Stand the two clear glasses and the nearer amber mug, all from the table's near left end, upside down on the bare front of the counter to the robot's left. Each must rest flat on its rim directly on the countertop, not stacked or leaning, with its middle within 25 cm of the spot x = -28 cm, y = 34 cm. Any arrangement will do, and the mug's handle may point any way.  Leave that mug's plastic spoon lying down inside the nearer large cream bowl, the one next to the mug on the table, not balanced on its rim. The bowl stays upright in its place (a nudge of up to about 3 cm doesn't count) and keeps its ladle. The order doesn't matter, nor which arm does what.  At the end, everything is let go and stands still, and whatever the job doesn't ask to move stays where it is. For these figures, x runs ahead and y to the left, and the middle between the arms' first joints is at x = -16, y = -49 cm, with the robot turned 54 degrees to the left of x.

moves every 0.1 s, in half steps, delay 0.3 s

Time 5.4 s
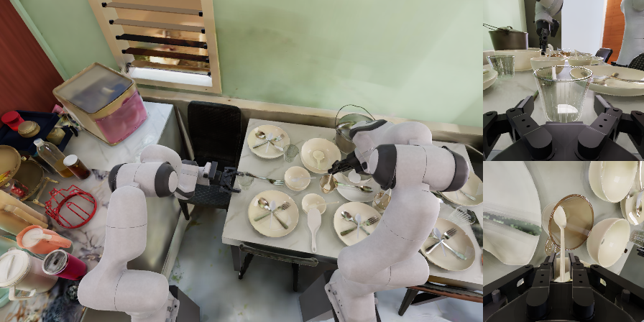C555 R605781429443582503419445479019e610647348 L502791421598509484484501401085e419687365

R500500500500500500485 L500502500500500500460
R500500500500500500493 L500500500500500500460
R500500500500500500494 L502500500500500500460
R500500500500500500494 L502500500500500500460
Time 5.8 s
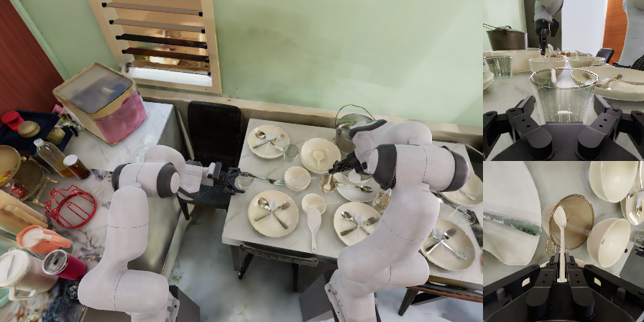C555 R605781429443582503419445479006e610647348 L504791421598509484484501401081e421688365

R500486500 L502500500500500500460
R500474500 L500500500500500500460
R500446498 L500492500500500500460
R500432496 L500484500
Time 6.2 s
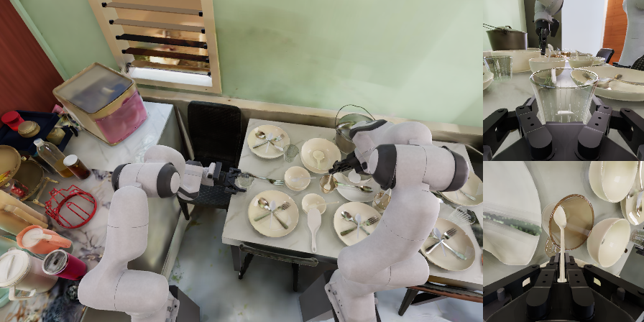C555 R605780429443582503419445479006e610646346 L504791421598509484484501401068e421688365

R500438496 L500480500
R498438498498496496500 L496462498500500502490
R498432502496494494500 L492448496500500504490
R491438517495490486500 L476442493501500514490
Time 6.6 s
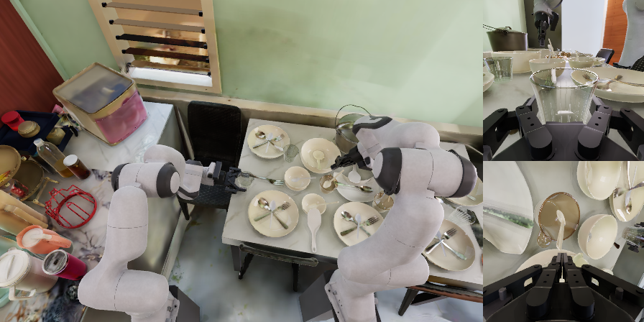C555 R605767430443582503419445479001e609643340 L505788421598509484484501401068e420684363

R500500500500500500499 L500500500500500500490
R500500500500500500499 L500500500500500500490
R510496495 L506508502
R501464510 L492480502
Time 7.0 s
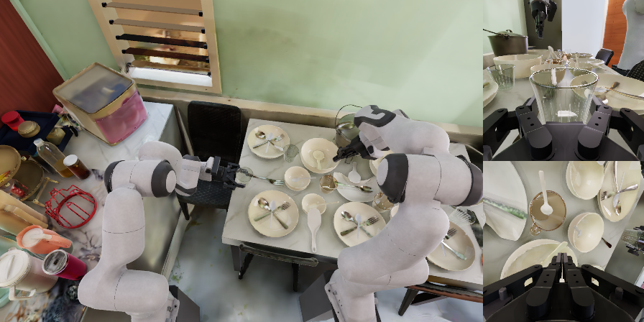C555 R603758432446584500418448476001e608640335 L502780421598514484484501401068e420678361

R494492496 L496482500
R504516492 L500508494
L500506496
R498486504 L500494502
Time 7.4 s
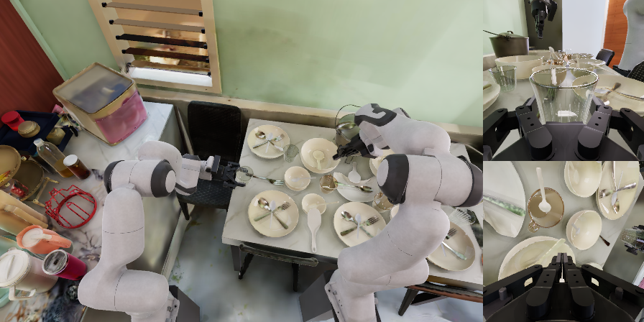C555 R604759431446584500418448476001e608640335 L503781421598513484484501401068e420678360

R498496498
R500504498 L500502496
L500502496
hold
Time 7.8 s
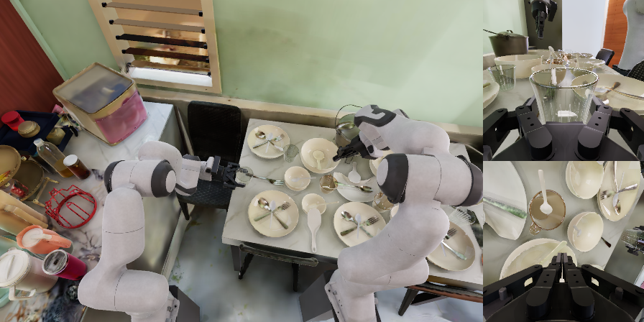C555 R604758431446584501418448476001e608640335 L503781421598513484484501401068e420678361

hold
hold
R500502498498496496531 L498498500
R498506496498494494531 L498494498
R492512492495488486527 L484490495500500508490
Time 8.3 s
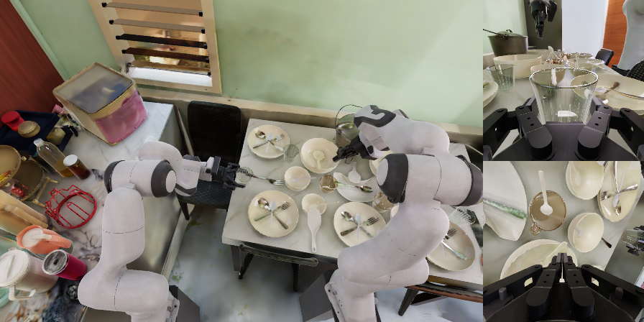C555 R604758431446584501418448476001e608640335 L503781421598513484484501401068e420678360

R489518489493484480519 L470488492501500514490
R485522487488478473511 L449488489503500526490
R485524487488476471500 L441492487506500532490
R487524487488476471500 L437494485506500536490
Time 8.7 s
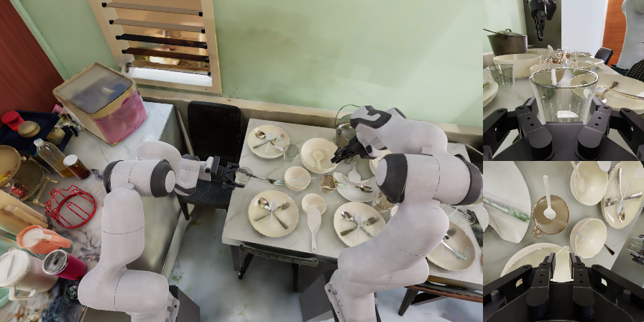C555 R603761429457590492416457469031e607641336 L498779420597520484484501401068e420673357

R487524485490476472500 L439492483504500534490
R489524485488476471500 L437496485504500536490
R489524485488476471500 L435496486506500536490
R487522487488476471500 L437494485506500536490
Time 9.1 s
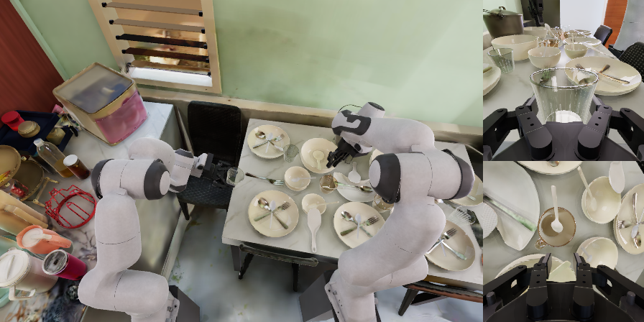C555 R600766426479595478415472456032e603642339 L485778418589543485483501401068e420661349

R489522485488476471500 L437494485506498534490
R489522485488476471500 L435494486506498534490
R485522487490476470500 L435494486506500536490
R487520487490478472500 L439494485504500534490
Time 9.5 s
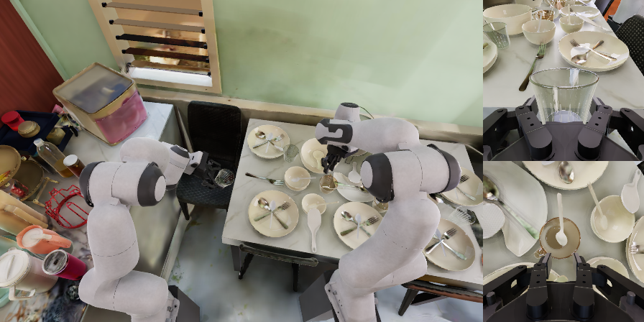C555 R598771422505595469420485442032e598644343 L472777416575565488483501401068e420653339

R491516488491480476500 L449494489504500530490
R496512492493486482500 L459496490503500522490
R498510496495490486500 L466496494503500518490
R496508494495490488500 L472498496503500514490
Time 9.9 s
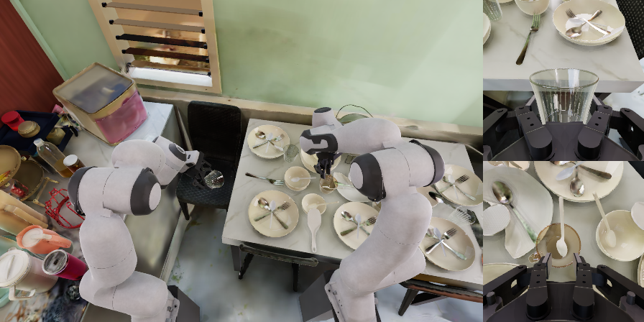C555 R595775420525590465428494431032e594646346 L461776413561579490483501402068e420647332

R496508494497492488500 L476498495503498514490
R496506496497494490500 L482498495503498510490
R498504496498494494500 L486496495503500510490
L490498499
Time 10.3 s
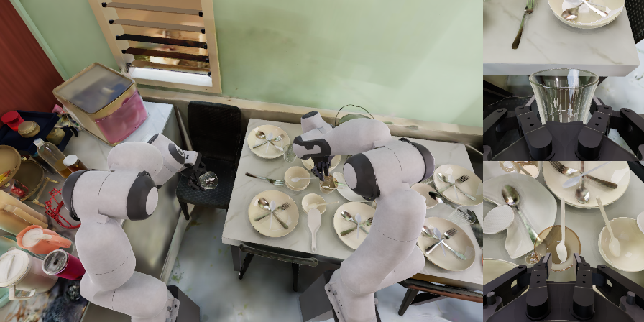C555 R594777419536587465433498426032e591648348 L455776413552585491483501402068e420645329

R498502498498496496500 L488498499500500506490
R498502496498496494500 L486498499500498506490
R496504496498496492500 L482496497501498510490
R498502498 L492496496502500506490
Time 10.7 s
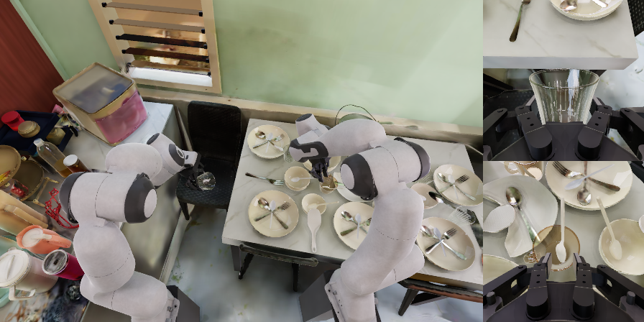C555 R594777418539585465435499424032e590649349 L452776412548587492482501402068e419644327

hold
hold
hold
hold
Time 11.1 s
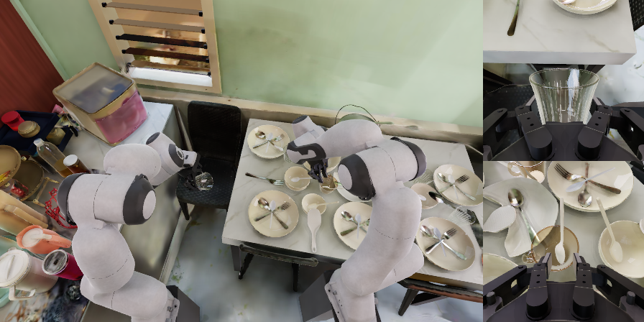C555 R594778418543583465436500423032e589649350 L450775411544589492482500402068e419643326

hold
hold
R511494489 L492500500500500504490
R523490481 L484498499500500508490
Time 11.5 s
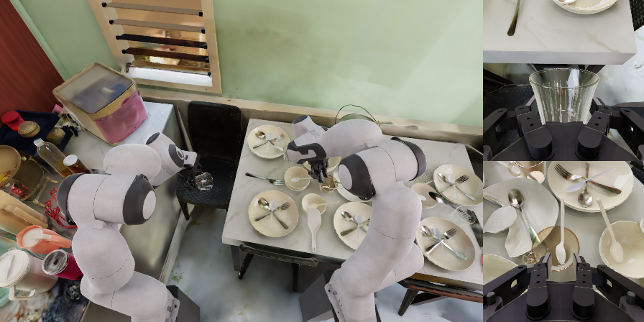C555 R594778417543583465436500423032e589648348 L450775412544589493482501402068e419643325

R540482466 L464496494503500520490
R548480459 L451492489503500526490
R552486457 L439490485506500534490
R550492459 L431490486506500536490
R538516468 L427492488506500538490
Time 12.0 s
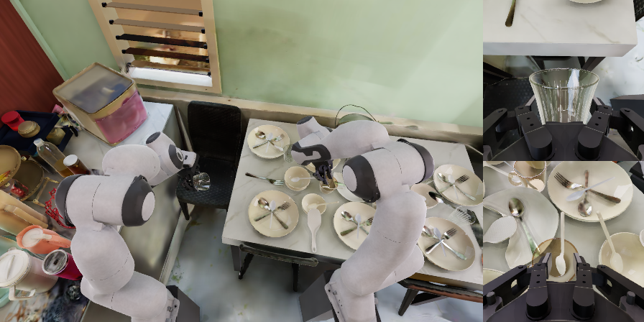C555 R601775412543583465436500423032e592646345 L444775411534594495482501402068e419642323

R531536472 L429492486504500538490
R519540483 L429492490506498540490
R513530489 L431492488508500540490
R506510498 L431496486508500540490
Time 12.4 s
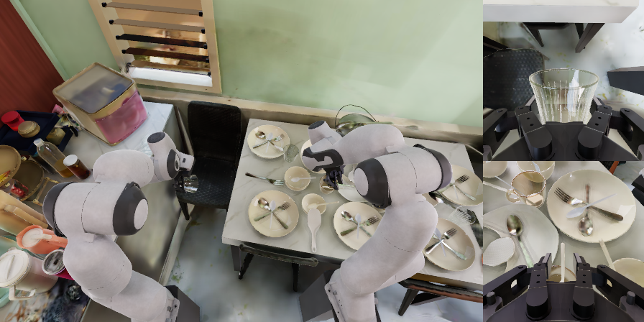C555 R609776405543583465436500423032e595643340 L429773408509600498482500402068e417639317

R502504500 L429498488506500540490
L429498492508500542490
L431498492508500542490
R502502500500500500468 L431498490508500542490
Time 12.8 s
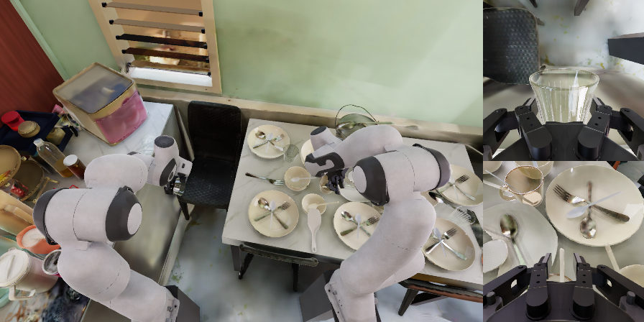C555 R611780403543583465437500423032e595643341 L413772406478597504482500402068e415638313

R502502500500500500468 L431496488508500540490
R500502500500500500472 L429496492508500540490
R500502500500500500481 L431498492508500540490
R500502500500500500490 L431498492508500542490
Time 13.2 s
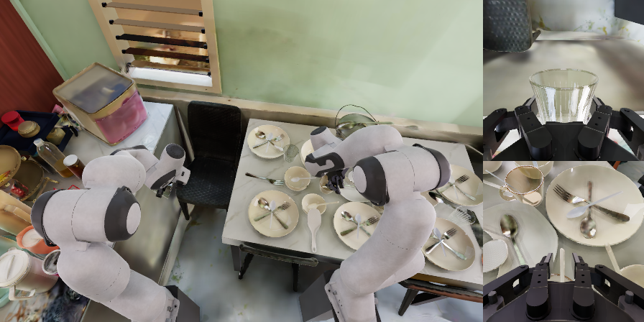C555 R611780403543583465436500423020e595643341 L401772404454588508482499402068e415638313

R500502498500500500494 L434498494508500542490
R500490498500500500494 L433498492508500540490
R500480498500500500494 L434498494508502540490
R500452498 L434496494508502540490
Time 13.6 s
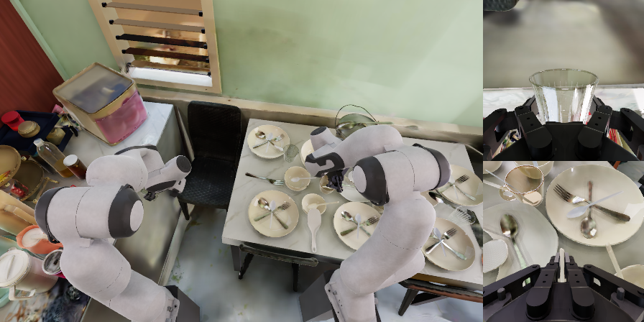C555 R611780403543583465437500423006e596643341 L385771401428569512482499402068e416639317

R500430500 L434496494510500540490
R500420500 L438498495508500538490
R498422500 L444498495508502536490
R496446498 L462498498505502526490
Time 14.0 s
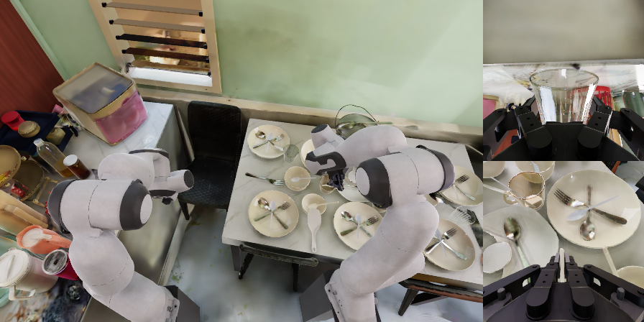C555 R611770404543583466437501423006e597641336 L371770398412545515483499402068e420643324

R495458512502500506494 L456496498506502528490
R495466526505498510494 L442494497508502534490
R497480546509498516494 L430498494508502542490
R497500554511498517494 L437504491508502540490
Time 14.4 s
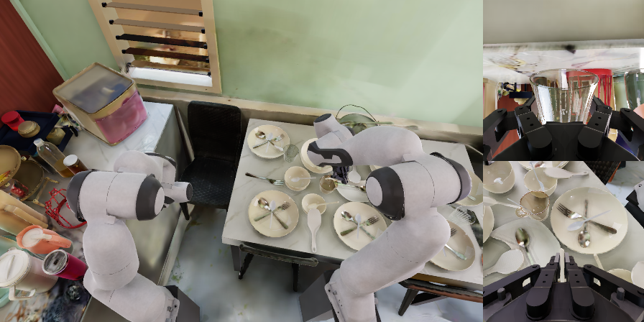C555 R611760405543584466437501423006e599638330 L363770397406529516483499402068e424648332

R495520562513496519494 L448504499508502534490
R496524566513496519494 L456510500506502528490
R494520568513496519494 L470526502503500518490
R496518566513496519494 L484538503503500512490
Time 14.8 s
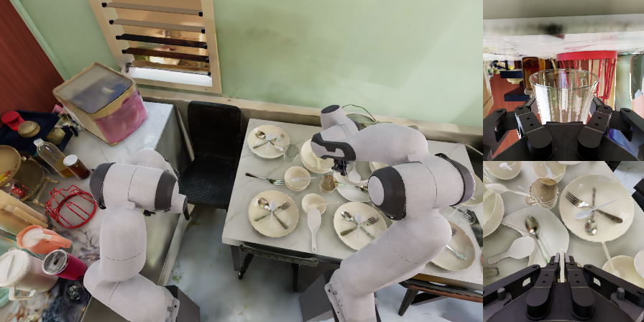C555 R610760417532592476439500421006e600639332 L348770394402498518482499402068e430659344

R494520566513496519494 L496542504
R494520568513496519494 L500536502
R496510540507498512494 L500518502
R496510534507498512494 L500510502
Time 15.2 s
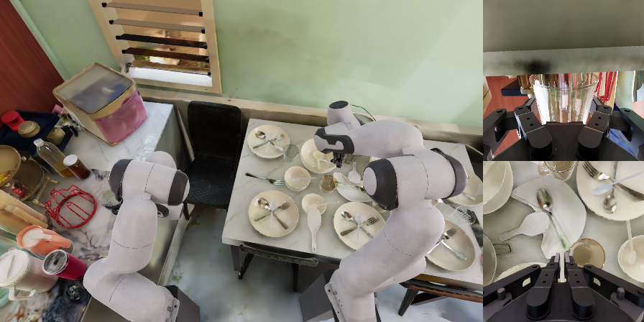C555 R610764430521597485441500419006e600641337 L345776394402491518482498402068e433668351

R492506534507498512494 L500510502
R496510544509498514494 L500514502
R497510526502498508494 L500514502
R493504520504498506494 L500514502
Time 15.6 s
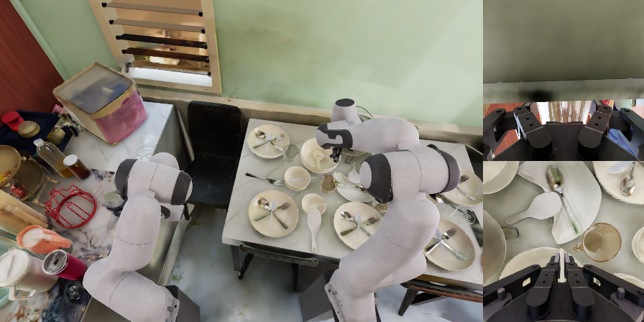C555 R609766439513599492442501418006e600643342 L345779394402491517483499402067e434672353

R495502518504498506494 L502516500
R497504522504498508494 L502516500
R499506518502498506494 L502516500
R495502516502498506495 L502516500
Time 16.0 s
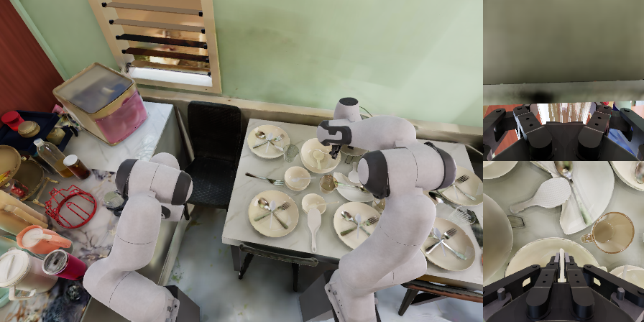C555 R608768444509599495443501418006e600645345 L345779394402490517483499401067e434672354

R495500512 L502516500
R499502512502500504500 L502516500
R499502516504500504500 L502516500
R495502512 L502516500
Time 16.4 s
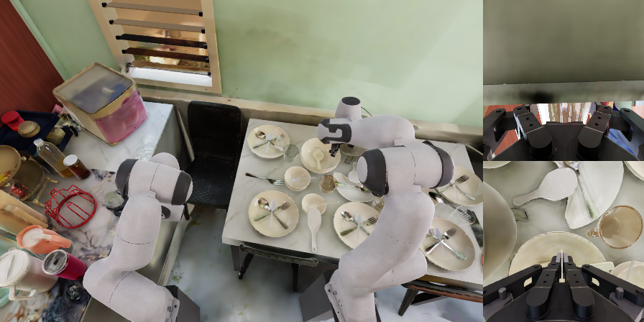C555 R608769446505600496444500417002e601646347 L345779394402490517483499401067e434672354

R498500504 L502516500
L502516500
L502516500
R498496500 L502516500
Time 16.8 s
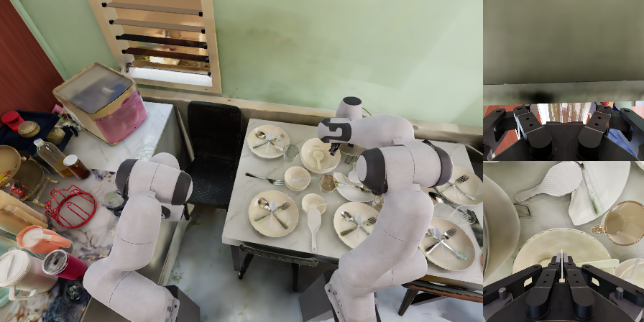C555 R608770448504600498444501417002e601647348 L345779394402490517483499401067e434672354

R498496500 L502516500
R498496500 L502516500
L502516500
L502516500
L502516500
L502516500
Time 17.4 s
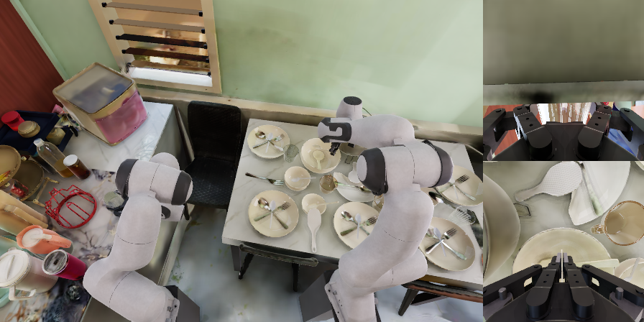C555 R608769448504600498444501417002e601647348 L345779394402490517483499401067e434672354

L502516500
L502516500
L502516500
R500516500 L502514500500502498518
R500532502502500502498 L502514500500502498518
R498556502502500504498 L502510500498502498518
R500568502504500506498 L500500502500502500511
R500568502504500506498 L502482504500500496500
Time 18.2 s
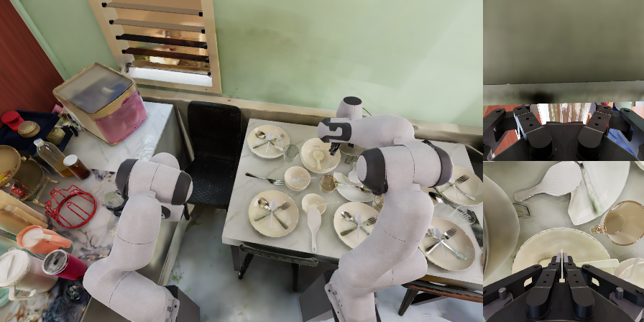C555 R608773448503600498444500417002e601648350 L345780394402491518482499402078e434672354

R500562504504500506498 L504474502499500490500
R498544502 L512458499497500478500
R498530504 L518448495494500472500
R500514504 L526444497494500466500
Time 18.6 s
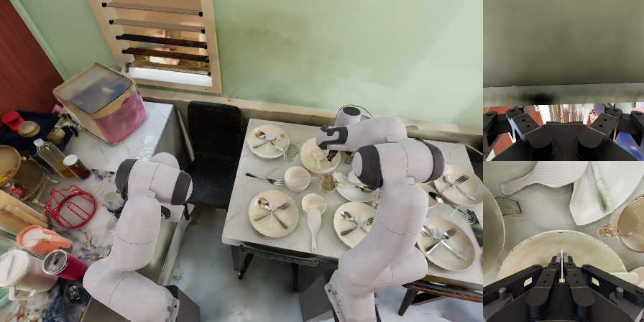C555 R608786448499600500444500417002e601652355 L346777394402496518483499402085e431665348

R500506502 L530448498494500464500
R502504502502500500526 L536468502496500464500
R500502502502500500526 L538478504496498464500
R500502500500500500523 L542488506494498464500
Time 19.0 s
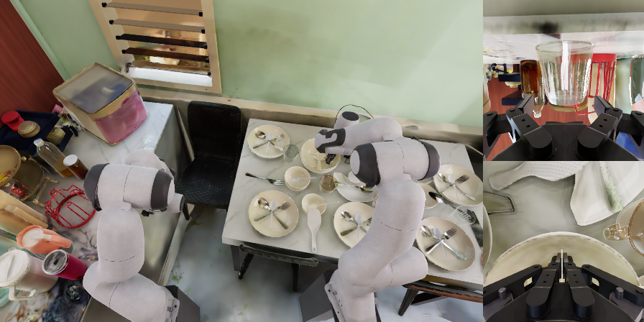C555 R608789449499600501444500417002e601654357 L351768394403517517483499402085e424651335

R500502498500500500514 L544486506494498464500
R500488500500500500506 L544486504496496466500
R502476500 L544488504496496466500
R502448498 L542490506496498468500
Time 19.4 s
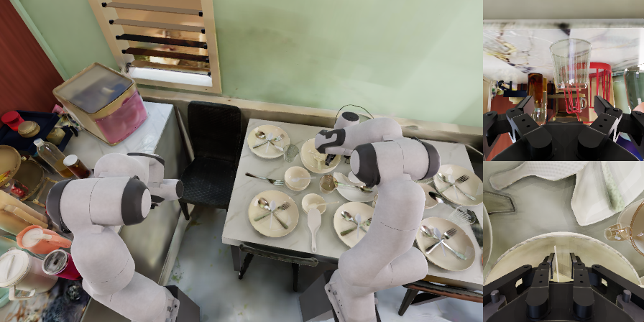C555 R608789449499600501444500417028e601653357 L360765396411543515484501401085e416641320

R502432494 L538488506496498468500
R502446494 L524490503497498478500
R495458482500504496506 L530492502497498476500
R490462472502508494506 L538492506496498470500
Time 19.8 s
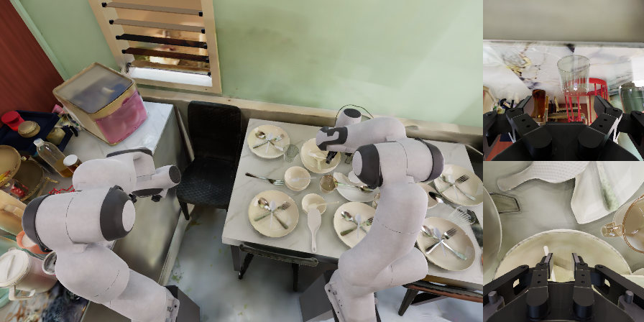C555 R608778449498600501444500417028e601650352 L370762397424564512486502401085e410637309

R481468453504514492500 L546486507496498464500
R477484441506518492500 L540482506494496464500
R476512433506518492500 L544490506494496464500
R473514437508518492500 L546488507494498464500
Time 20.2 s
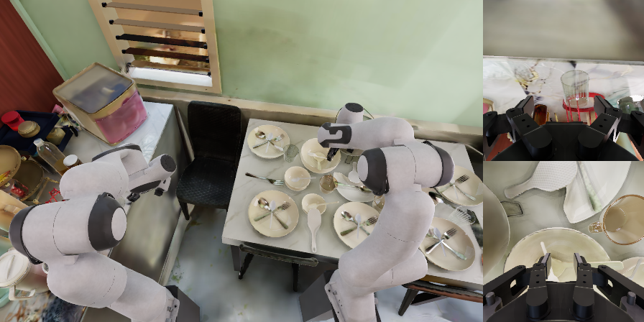C555 R606771444501600503439502421034e601645345 L377760399437577510488503401085e408636304

R475506437507520490500 L546486507496498466500
R475506437507520490500 L546486505496498464500
R474510435508518492500 L546486507496498464500
R477508441508518492500 L542488506494498466500
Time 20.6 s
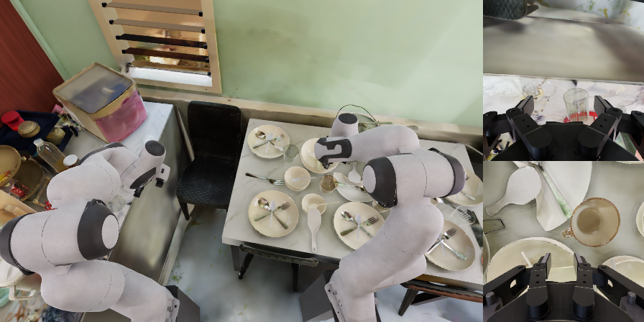C555 R600773431507600506429509431034e600640335 L386758400459591506491502400085e406635299

R486504463506512494500 L528492502497498478500
R488502473504508496500 L522494501497498484500
R491504474504510496500 L522494501497500484500
R488504467504510496500 L524492503497500482500
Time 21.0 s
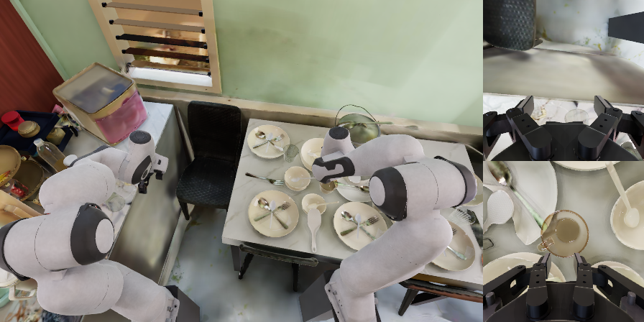C555 R595775419513599509422516440034e600638328 L394756401480598503493501400085e404635298

R486502473504506496500 L516492503497500486500
R495500486 L510496499500500492500
R497502490502504498500 L510498499500500492500
R493502488502506498500 L510496499500498492500
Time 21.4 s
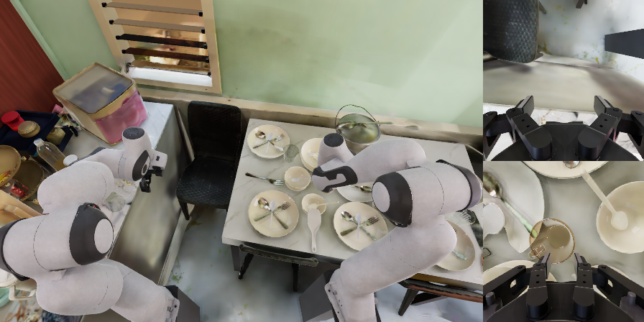C555 R592775414516598510418519445034e601637325 L399755402490600501493501400085e404635298

R491502484 L510496501498498492500
R493500484502504498500 L510496501498500492500
R495500486 L510496501498500492500
R497500490 L506500502
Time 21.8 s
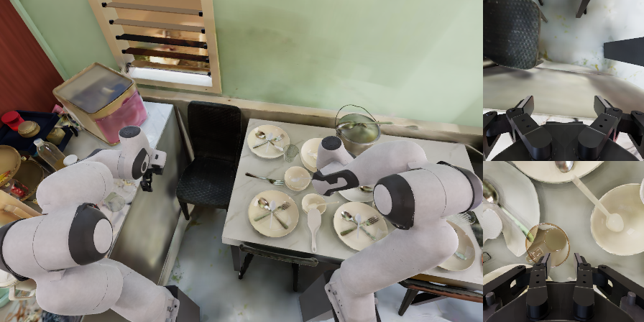C555 R591776412517598510417520448034e601636323 L401754402496600501494500400085e404635298

R496502492500502498500 L504500500500500496500
R500500496
hold
hold
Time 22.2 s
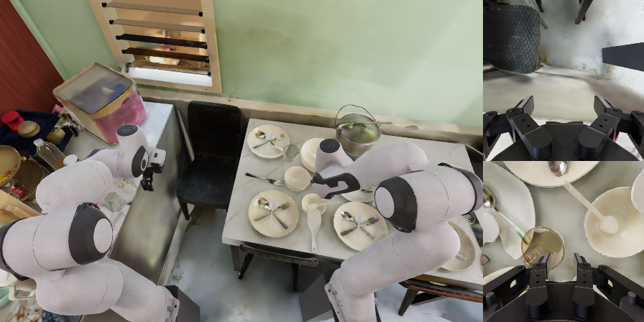C555 R591776410518598510416521449034e601636322 L402754402499600500495500400085e404635298

hold
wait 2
R502516502 L502498500
R504532504 L504498500500500496500
R508554506 L510498501500500492500
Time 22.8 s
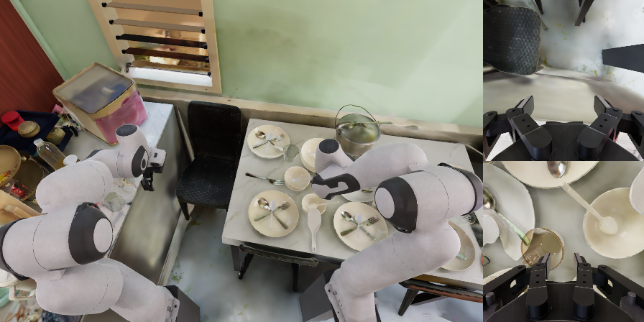C555 R591776410519598510416521450034e600636323 L402754402500600500495500400085e404635298

R511562509 L516498501499500488500
R510548507 L522494503499500484500
R504534508 L524494505499498482500
R502514504 L520494505499498482500
